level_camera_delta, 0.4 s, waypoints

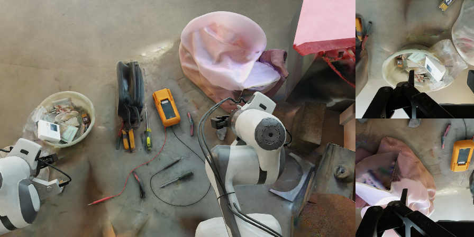R 173 917 404, -8 86 50, -98 2 -19, 87. L -456 1003 272, -8 92 38, -93 6 -36, 73. Camera 1315, 0 92 40, 100 0 0

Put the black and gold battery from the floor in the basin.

L477609517485445486499
